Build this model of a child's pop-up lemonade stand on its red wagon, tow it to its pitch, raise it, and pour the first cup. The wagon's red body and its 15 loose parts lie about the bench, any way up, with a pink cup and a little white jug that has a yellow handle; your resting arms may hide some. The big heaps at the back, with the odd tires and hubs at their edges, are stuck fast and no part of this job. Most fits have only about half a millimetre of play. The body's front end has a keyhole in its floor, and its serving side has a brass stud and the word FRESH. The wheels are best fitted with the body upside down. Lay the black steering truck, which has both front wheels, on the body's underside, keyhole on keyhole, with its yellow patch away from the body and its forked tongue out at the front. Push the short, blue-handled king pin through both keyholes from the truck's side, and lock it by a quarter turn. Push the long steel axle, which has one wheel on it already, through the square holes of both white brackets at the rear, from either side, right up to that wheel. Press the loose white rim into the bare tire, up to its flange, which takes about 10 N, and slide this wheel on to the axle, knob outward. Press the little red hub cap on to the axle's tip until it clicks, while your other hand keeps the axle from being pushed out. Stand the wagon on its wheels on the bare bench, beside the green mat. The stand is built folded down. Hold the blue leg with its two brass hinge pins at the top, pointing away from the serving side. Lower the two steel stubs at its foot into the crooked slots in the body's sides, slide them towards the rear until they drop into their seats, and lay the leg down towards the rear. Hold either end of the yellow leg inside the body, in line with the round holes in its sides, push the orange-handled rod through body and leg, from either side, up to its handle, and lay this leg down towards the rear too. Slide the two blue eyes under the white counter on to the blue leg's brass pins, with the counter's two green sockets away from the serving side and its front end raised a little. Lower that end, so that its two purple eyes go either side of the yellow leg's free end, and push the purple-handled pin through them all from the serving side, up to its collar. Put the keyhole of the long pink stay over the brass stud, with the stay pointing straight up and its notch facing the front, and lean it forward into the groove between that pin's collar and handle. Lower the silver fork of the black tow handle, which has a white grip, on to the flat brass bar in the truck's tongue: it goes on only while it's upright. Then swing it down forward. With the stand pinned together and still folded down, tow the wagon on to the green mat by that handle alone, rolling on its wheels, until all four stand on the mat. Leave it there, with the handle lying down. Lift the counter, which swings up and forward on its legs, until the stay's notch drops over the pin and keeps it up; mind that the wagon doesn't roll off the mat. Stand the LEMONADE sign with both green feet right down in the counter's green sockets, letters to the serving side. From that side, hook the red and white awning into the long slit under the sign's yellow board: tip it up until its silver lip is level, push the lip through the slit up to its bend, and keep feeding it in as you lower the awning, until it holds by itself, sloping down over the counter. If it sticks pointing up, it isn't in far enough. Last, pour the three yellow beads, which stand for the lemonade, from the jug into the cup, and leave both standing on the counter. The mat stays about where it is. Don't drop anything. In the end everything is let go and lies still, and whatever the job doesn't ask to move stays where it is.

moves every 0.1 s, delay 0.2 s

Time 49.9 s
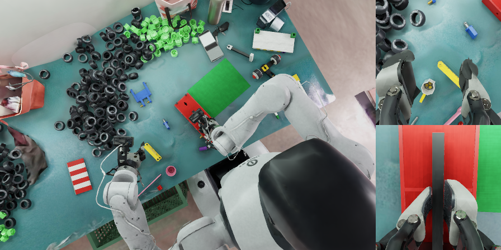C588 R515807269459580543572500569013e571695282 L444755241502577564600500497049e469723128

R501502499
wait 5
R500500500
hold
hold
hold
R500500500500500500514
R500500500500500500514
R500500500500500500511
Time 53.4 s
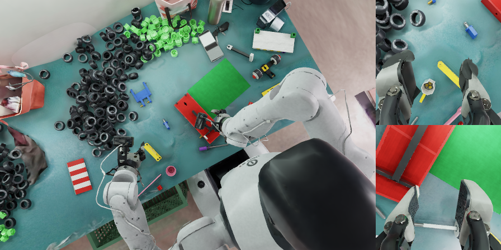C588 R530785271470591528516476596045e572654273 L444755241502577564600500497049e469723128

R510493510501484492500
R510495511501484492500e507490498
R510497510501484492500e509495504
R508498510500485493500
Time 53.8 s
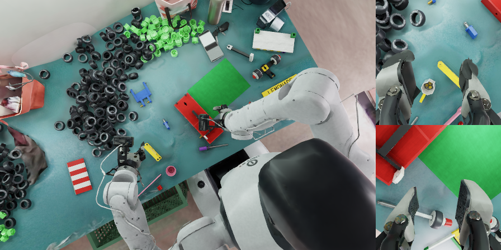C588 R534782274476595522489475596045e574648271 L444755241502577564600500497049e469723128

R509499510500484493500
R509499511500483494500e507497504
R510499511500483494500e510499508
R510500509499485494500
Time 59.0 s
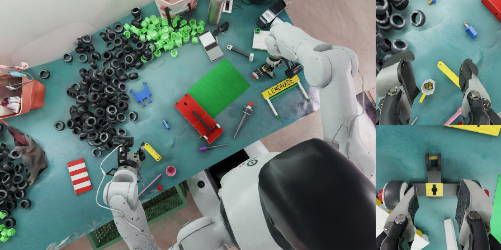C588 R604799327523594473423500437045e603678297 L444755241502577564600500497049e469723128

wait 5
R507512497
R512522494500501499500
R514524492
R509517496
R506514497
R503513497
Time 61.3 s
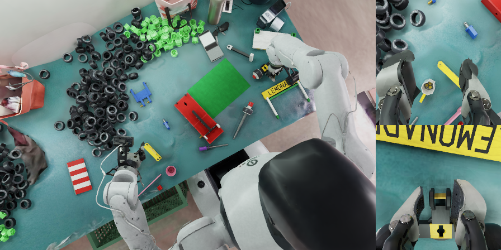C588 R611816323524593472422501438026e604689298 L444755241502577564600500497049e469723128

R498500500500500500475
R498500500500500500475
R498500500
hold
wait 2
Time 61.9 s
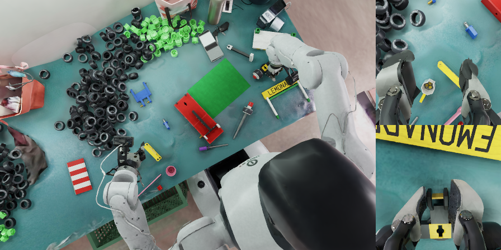C588 R611815323524593472422501437026e604688298 L444755241502577564600500497049e469723128

hold
R497483499500502500490
R493466498501503500490
R480471500504508500490
R468486498506512499490
R471495495505509499490
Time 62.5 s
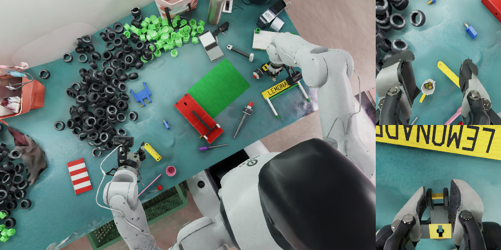C588 R608807322523593472418504443026e603682297 L444755241502577564600500497049e469723128

R471496496505510500490
R468496495506514499490
R474496496504510500490
R478497497504510500490e501495500
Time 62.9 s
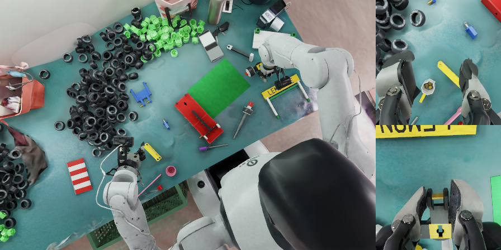C588 R595806319520595476409509460026e600678296 L444755241502577564600500497049e469723128

R479497498506515499490
R474497496506517501490
R475496497506517500490
R476496496506517500490
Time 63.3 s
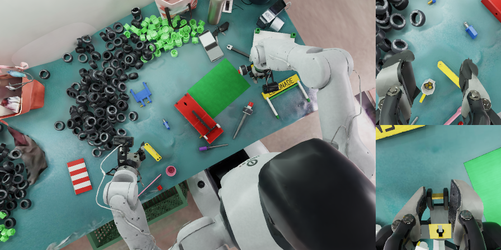C588 R587806318517596478403512477026e599676296 L444755241502577564600500497049e469723128

R475497496506517501490
R476497496506517501490
R477496497506517501490
R476496497505517501490
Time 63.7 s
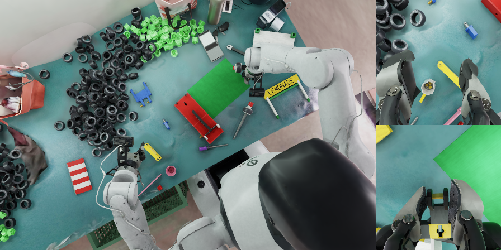C588 R576805316512598484401513508026e599675296 L444755241502577564600500497049e469723128

R476496497505517501490
R476497496505517501490
R477498494504517501490
R477498495504517501490
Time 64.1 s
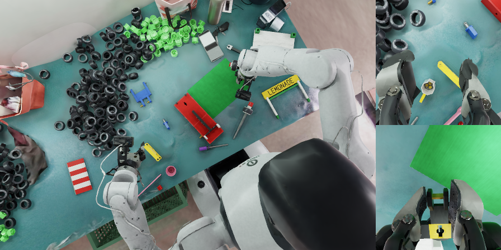C588 R567804315508599488406511532026e599675296 L444755241502577564600500497049e469723128

R478498495504517501490
R477498495504517502490
R477499495504517502490
R477499495503517502490
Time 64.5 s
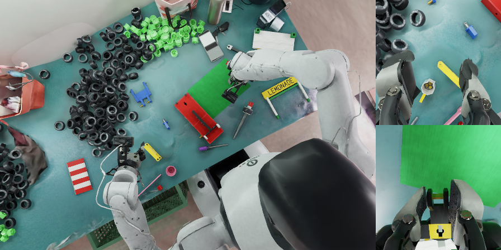C588 R556803313503600493420506559026e596675295 L444755241502577564600500497049e469723128

R477498495503517502490
R477497497504518503490
R477498496503518503490e499506500
R478498495503517502490e499508501
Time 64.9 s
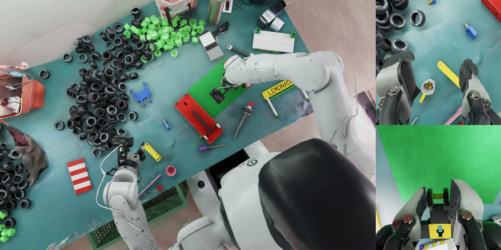C588 R546802311498600498439500579026e593676294 L444755241502577564600500497049e469723128

R477499495502518503490
R477498495502517504490
R478498495503517504490
R478498495502518504490
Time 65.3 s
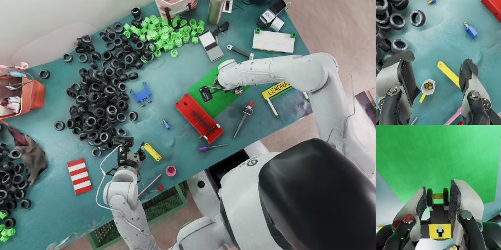C588 R537801309494600503462495592026e591679294 L444755241502577564600500497049e469723128

R477498494501517504490
R477498495501517504490
R477498495501518504490
R477499495501518504490
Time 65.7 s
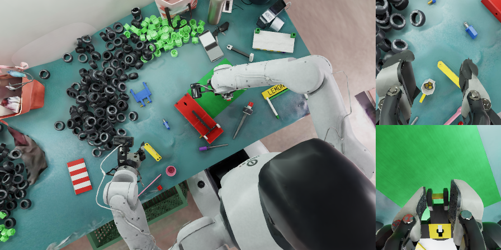C588 R527800308489599508488490599026e589682293 L444755241502577564600500497049e469723128

R477498495501517505490e497515499
R477498494501517505490e498516499
R478499494500518505490
R477499494500517505490
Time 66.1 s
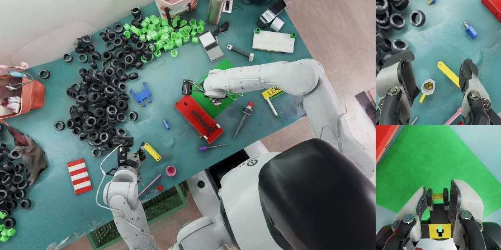C588 R518800306485598514516488598026e586686292 L444755241502577564600500497049e469723128

R476498494500517506490
R476498495500517507490
R477499495500517506490
R472498493499517506490
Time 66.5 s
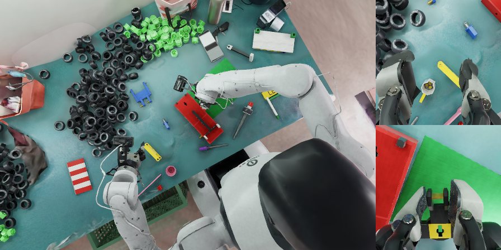C588 R508799304481596519542491590026e583692290 L444755241502577564600500497049e469723128

R466497491499516506490
R476498494500510504490
R479499495500508504490e491515491
R479499497500509504490e491515490
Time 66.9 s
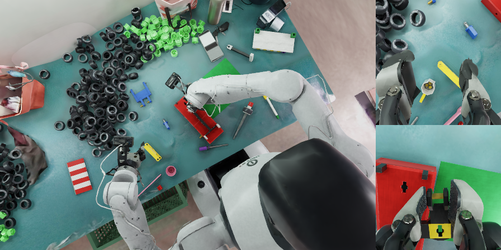C588 R497798302478595522560495580026e578697286 L444755241502577564600500497049e469723128

R478499493499508504490
R482499495499507503490
R489499498499504502490
R494503499500502501490
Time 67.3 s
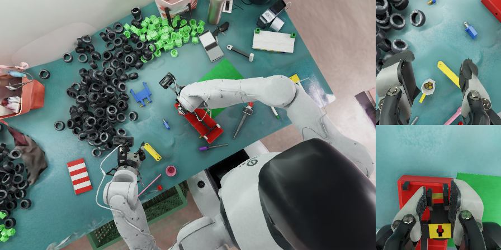C588 R489797300476594525569499572026e574701283 L444755241502577564600500497049e469723128

R496507500500502501490
R496508499
R497506500500502500490
R497505500
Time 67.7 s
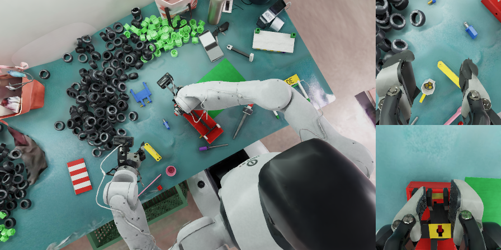C588 R487799300475594525571500570026e572704280 L444755241502577564600500497049e469723128

R497506499500502501490
R497506500
R498504500
hold
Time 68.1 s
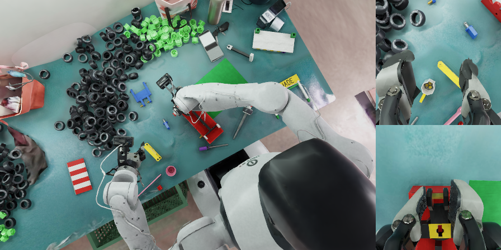C588 R486802300475593525573501568026e571706278 L444755241502577564600500497049e469723128

hold
hold
hold
R501504501500501499490
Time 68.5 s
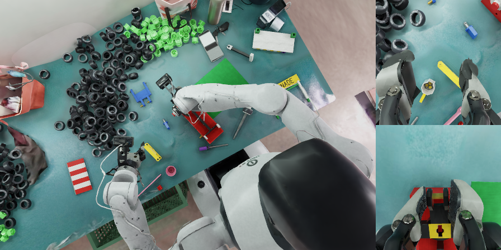C588 R485802300475593525573501568026e570707277 L444755241502577564600500497049e469723128

R500507502
R500508502500502500490
R500507502
R500507502501502499490
R500506502
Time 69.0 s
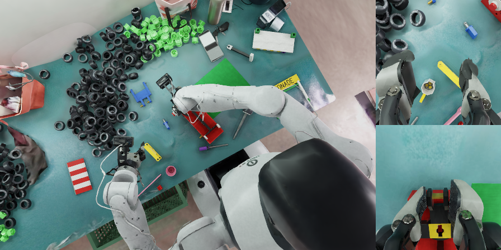C588 R485805300476594526575501566026e569708276 L444755241502577564600500497049e469723128

R500505501
R501503501
hold
hold
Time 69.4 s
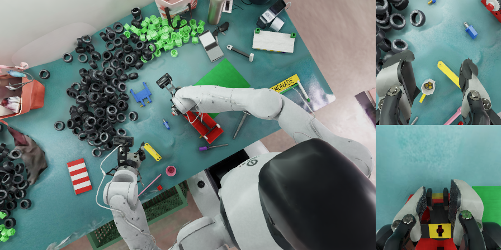C588 R485806301477594527575500566026e568710274 L444755241502577564600500497049e469723128

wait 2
R500501501500501500490
R499502501499502500490
R499503501
R499503499
R500502499
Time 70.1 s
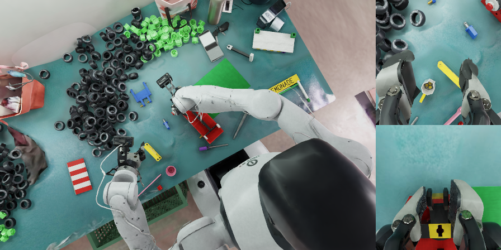C588 R485807301478594527576500565026e567710273 L444755241502577564600500497049e469723128

hold
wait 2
R500500499500499500490
R500499498
hold
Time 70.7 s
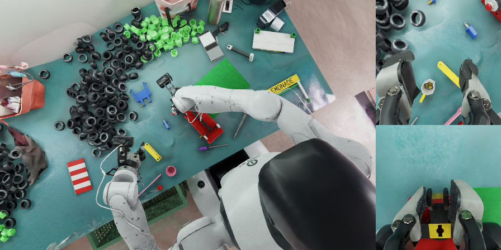C588 R485808301478594526576500565026e567711273 L444755241502577564600500497049e469723128

R500498502
R500498502
R500498502
hold
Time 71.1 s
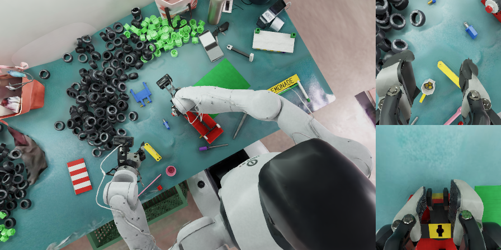C588 R485808300478594526576500565026e567711273 L444755241502577564600500497049e469723128

hold
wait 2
R499500500500500501514
R499500500500500501508
R500501500499500500505
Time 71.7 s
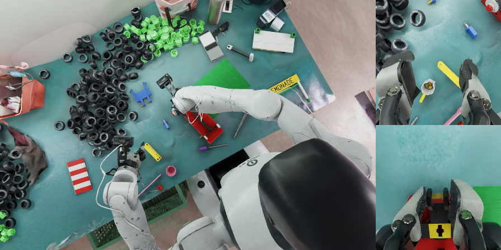C588 R485807301477594527576500565027e567710273 L444755241502577564600500497049e469723128

R500501499
hold
hold
hold
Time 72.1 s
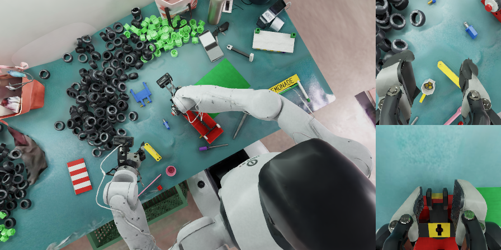C588 R485807301477594526576501565033e567710273 L444755241502577564600500497049e469723128

hold
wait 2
R503487497 L509512502500496500485
R507474494 L518523504501492501485
R505470497 L525526504501494499490
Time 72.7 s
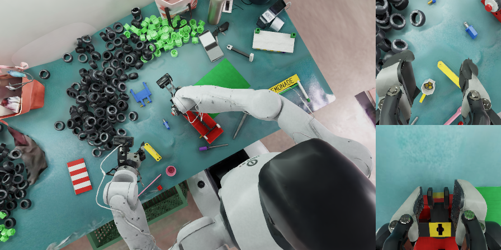C588 R486807299478594525576500565033e569709275 L444757242499577564600501500045e471724127

R506468499501497500517 L525524504501494499500
R508465500500496499517 L522525504502491500500
R509462503500496498511 L525526504502491499500
R510462505500496498500 L525526504502491499500
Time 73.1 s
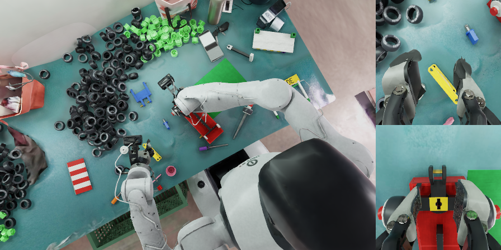C588 R489794297478594525574500567048e574701282 L452767243490575565599502513036e479729126

R510462505500496498500 L525526505502492500500
R511463506501496498500 L526527505502492499500
R510463506501495498500 L525527504503491499500
R511463506500495498500 L524528503503491499500
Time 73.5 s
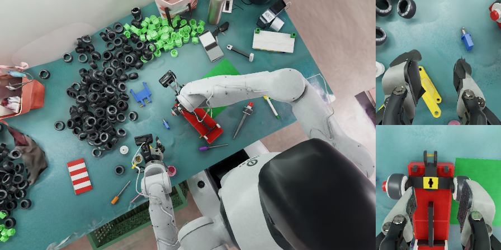C588 R493780298479595523570498572050e578689287 L460777245480573566596503526036e489734126

R511463506500495498500 L525528503502491499500
R512463506500495498500 L524528504502491499500
R512463506501496498500 L525528504503491499500
R511463506501496498500 L524528503503491499500
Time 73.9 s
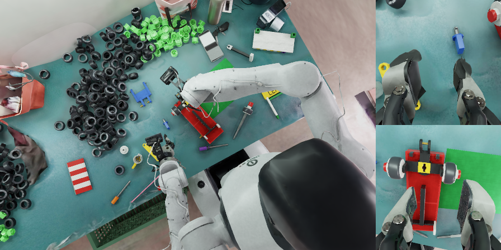C588 R498766299481596520564497577050e583678290 L468787247470569565592502540036e499738127

R516466506500494498500 L525529503503492499500
R522469508500494498500 L524530504503493500500
R522473509500495497500 L523528503502494500500
R526484509500495497500 L514517501500497499500e518503507
